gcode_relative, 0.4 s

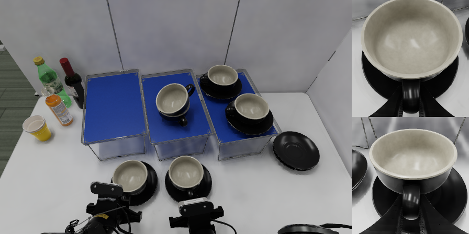R 217 -31 72, 88 19 -43, 20 -98 -2, 15. L 207 160 72, 65 -15 -74, -17 -98 5, 15. Camera 1 8 732, 61 0 -79, 0 -100 0

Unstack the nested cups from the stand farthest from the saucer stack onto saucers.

T1 G91 G1 X-0.2 Y0.1 Z-0.5 A0.2 B-0.2 C0.1 S0.0
T2 G91 G1 X0.2 Y-0.3 Z-0.2 A0.0 B0.2 C0.1 S0.0
